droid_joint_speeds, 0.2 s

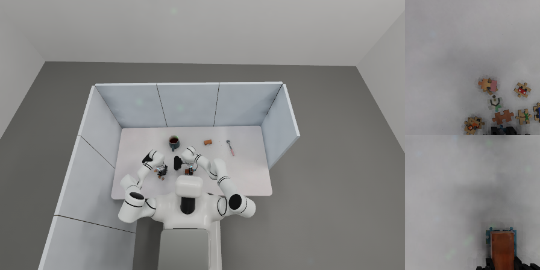R joints 80 128 -116 -28 -129 -75 136, 332 6 20, 0 0 -100, 100 3 0, 29. L joints -34 -109 108 73 146 91 -267, 321 208 10, 0 0 -100, 84 -54 0, 15. Camera -163 -49 1430, 50 -2 -87, 0 -100 2

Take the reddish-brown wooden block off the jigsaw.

[-0.08, -0.10, -0.03, -0.31, -0.01, -0.18, 0.13, 0.65, 0.02, 0.00, 0.01, 0.03, 0.00, 0.01, -0.01, 0.86]
